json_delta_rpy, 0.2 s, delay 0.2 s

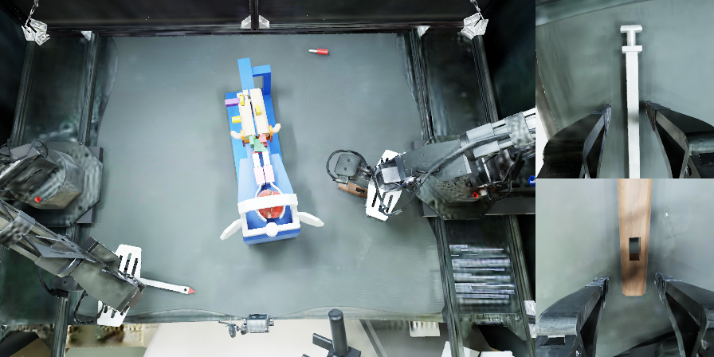R -42 -278 17, -2 0 -100, 92 -39 -2, 44. L -222 298 17, 9 39 -92, 98 -20 1, 33. Camera -198 -18 812, 25 -1 -97, -2 -100 1

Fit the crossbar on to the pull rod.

{"right": {"grip": 0.76}, "left": {"grip": 0.55}}
